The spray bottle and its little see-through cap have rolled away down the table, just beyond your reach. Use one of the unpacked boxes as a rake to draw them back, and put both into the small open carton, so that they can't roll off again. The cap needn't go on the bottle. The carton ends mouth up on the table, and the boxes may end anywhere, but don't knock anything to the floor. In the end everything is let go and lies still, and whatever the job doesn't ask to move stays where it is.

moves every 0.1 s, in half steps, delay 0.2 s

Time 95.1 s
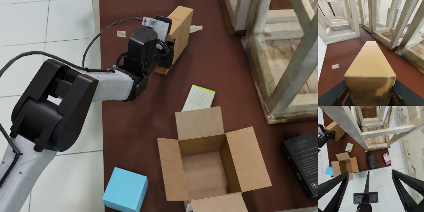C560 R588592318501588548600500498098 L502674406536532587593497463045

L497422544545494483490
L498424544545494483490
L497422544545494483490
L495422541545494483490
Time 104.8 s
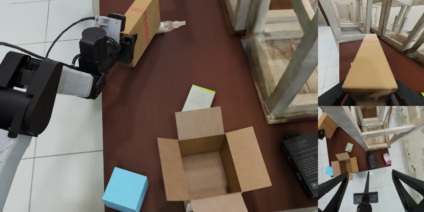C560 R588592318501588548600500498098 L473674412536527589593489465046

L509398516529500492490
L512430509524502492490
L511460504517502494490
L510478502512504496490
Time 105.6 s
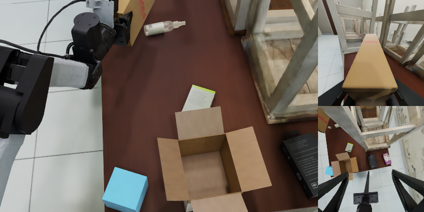C560 R588592318501588548600500498098 L472658415534512593594489467046

L502506501
L502508501
L502508501
L502510501
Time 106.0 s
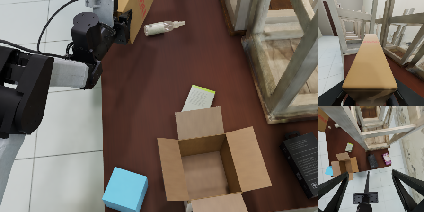C560 R588592318501588548600500498098 L472657415535511593594490467046

L500512500
L501514498
L501516498
L501516498
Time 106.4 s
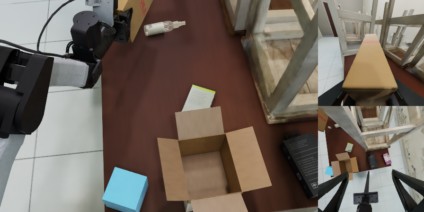C560 R588592318501588548600500498098 L472656416535510593594490466046

L509526505494498504490
L518536515493498506490
L531554526490494509490
L541580528484492513490
L541604526477490517490
L538616523473488520490
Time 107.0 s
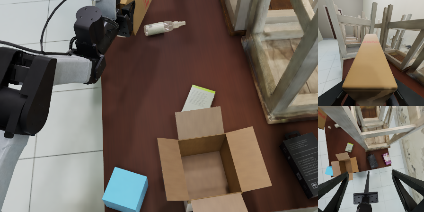C560 R588592318501588548600500498098 L476653421534505594594490466046

L526614521471488521490
L516606519473486520490
L509606516476486519490
L504608512478488518490
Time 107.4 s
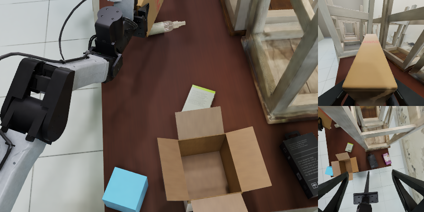C560 R588592318501588548600500498098 L484661425532511594595492469046

L499622504481490516490
L495636496479492516490
L493630491482494515490
L492616488482496513490
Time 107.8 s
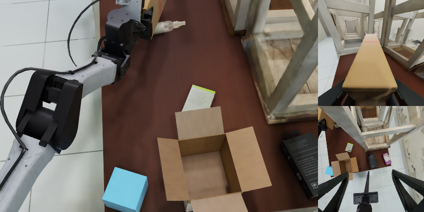C560 R588592318501588548600500498098 L485669428528513595596494472046

L495584492485496511490
L495550496490496509490
L498522495495496507490
L498518489493496506490
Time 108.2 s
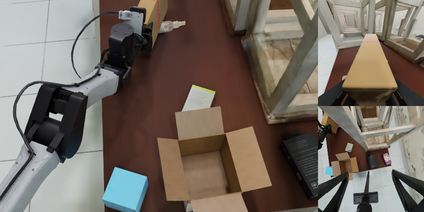C560 R588592318501588548600500498098 L485680427528517595596495473046

L497520480493496506490
L497514473493496506490
L497508467489494507490
L496506464486494508490
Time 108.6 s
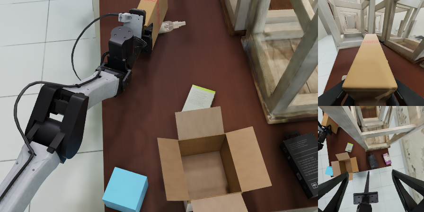C560 R588592318501588548600500498098 L485681425528515595596495473046

L494504459487494506490
L491504456487492506490
L487504448486492503490
L486502446486492503490
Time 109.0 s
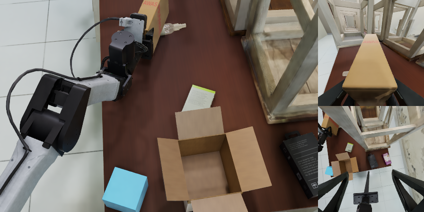C560 R588592318501588548600500498098 L486680420528517594596495472046

L484500441486490503490
L483500438484490503490
L481500431484490503490
L478498428484490503490
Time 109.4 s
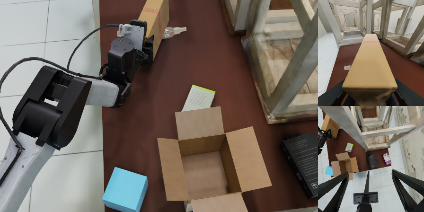C560 R588592318501588548600500498098 L486679411528520594596495473046

L477500425484490503490
L476500423484490503490
L475504429484490503490
L475508435484490503490
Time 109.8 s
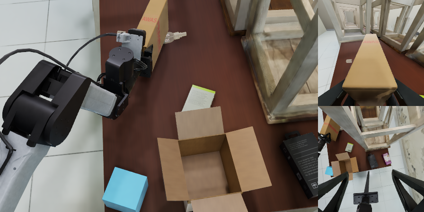C560 R588592318501588548600500498098 L485678401528523593596494473046

L475498452486490503490
L474488460485490505490
L476464474487490506490
L479440482487490506490
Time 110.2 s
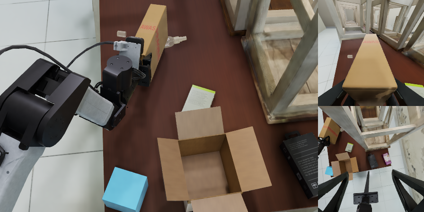C560 R588592318501588548600500498098 L484676393527526593596492474046

L483412487490492505490
L485392488492494504490
L488420487495494502490
L487462484492494504490
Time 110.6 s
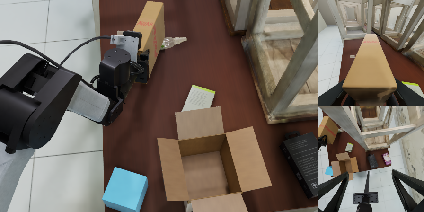C560 R588592318501588548600500498098 L483666392526528593597492476046

L484506481487494506490
L482530478482494508490
L482528478485494507490
L484524479487494506490
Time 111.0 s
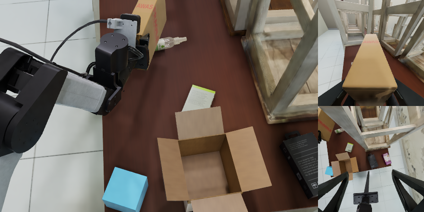C560 R588592318501588548600500498098 L483658393526525593597492475046

L487512484490494505490
L494494493495496502490
L500478500
L503476503
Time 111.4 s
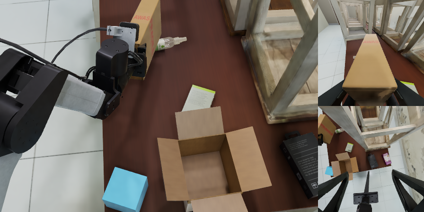C560 R588592318501588548600500498098 L481664390522534592597494478046

L501486503
hold
L500506500
L500506500
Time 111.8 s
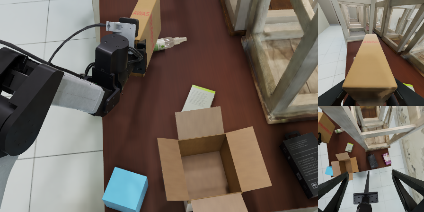C560 R588592318501588548600500498098 L481660390522531592597493479046

L500506500
L500506500
L500506500
L500506500
L500506500
L500506500
L500506500
L500506500
L500506500
L500504500
L500504500
L508508524502502501490
L515512546506504502490
L524514573508506501490
L532520587507508503490
L524524577504508506490
L518534577501510509490
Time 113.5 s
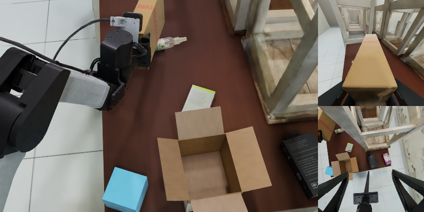C560 R588592318501588548600500498098 L485659397523526594597492478046

L518546573498510512490
L514550559496510511490
L514558548491510512490
L512560541491510512490
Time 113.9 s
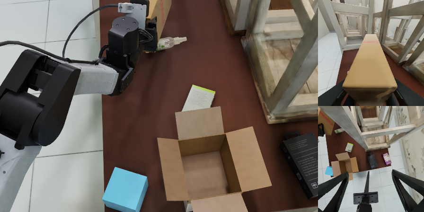C560 R588592318501588548600500498098 L489658412525518595597492476047

L514556542491510512490
L510552531492508510490
L505548526492508510490
L502546522492508510490
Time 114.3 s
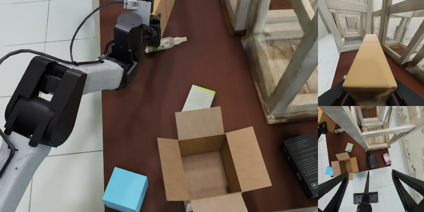C560 R588592318501588548600500498098 L491662417527518595596494474047

L503542520494508511490
L501542520494506511490
L502542518495506509490
L502542518495506509490
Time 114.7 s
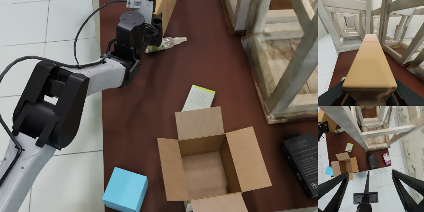C560 R588592318501588548600500498098 L492664420527518594596494473047

L501540515493506508490
L498536510493506508490
L495532507493506508490
L496528505493506508490
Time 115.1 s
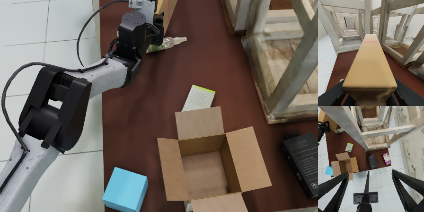C560 R588592318501588548600500498098 L493666422527518594596495473047

L496528505493506508490
L496526505493506508490
L497526503495506509490
L497524503495504507490
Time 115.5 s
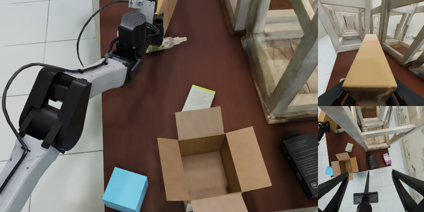C560 R588592318501588548600500498098 L493667422528519594596495473047

L497522501496502505490
L500514500
L503504499
L503494499
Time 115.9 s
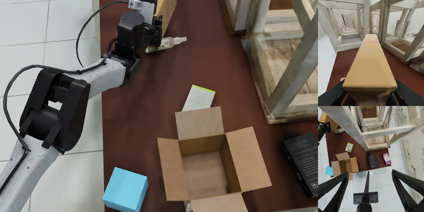C560 R588592318501588548600500498098 L492671423529522593596497471047

L502488501
L502488501
L502490501
L502490501
L502490501
L502490501
L502490501
L502490501
L502490501
L502490501
L499490502
L499490502
L499492502
L500492500
L500494500
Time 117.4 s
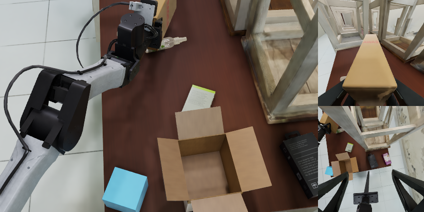C560 R588592318501588548600500498098 L492671423529523593596498471047

L500496500
hold
hold
hold
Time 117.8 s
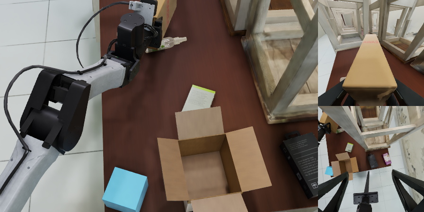C560 R588592318501588548600500498098 L492671423529522593596498471047

L500524500
L500548500
L500572500503500499490
L499598497
L496602494
L496590492493500502490
L498552495
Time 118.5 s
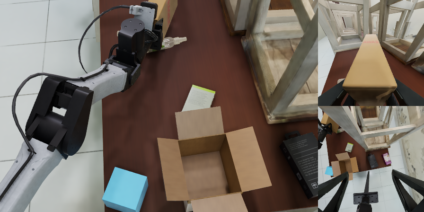C560 R588592318501588548600500498098 L493678424529518594596497471047

L500526500498500499490
L499522491
L502516484498500499490
L498522471
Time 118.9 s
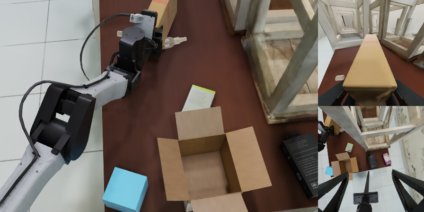C560 R588592318501588548600500498098 L493679424529517594596497471047

L497514467
L498512461489500502490
L499512457489500502490
L497512452487498501490
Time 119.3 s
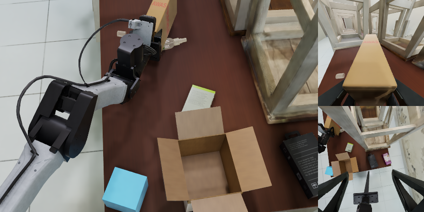C560 R588592318501588548600500498098 L492681420530514594595497470047

L498512448489498502490
L496512441487496501490
L493512438487496500490
L492510431487496500490
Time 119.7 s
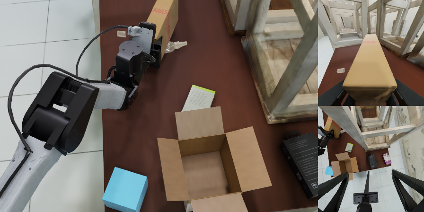C560 R588592318501588548600500498098 L492680412532516594595496469047

L491510428487494500490
L490510424487494501490
L489510421487494501490
L488510419487494501490
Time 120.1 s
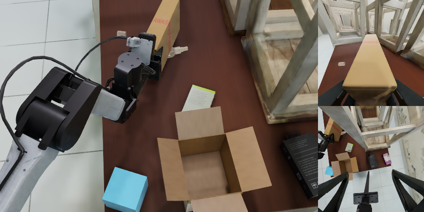C560 R588592318501588548600500498098 L493680400533518593595495468047

L486510418485492501490
L485510415485492501490
L483510415485492501490
L482512416487492501490
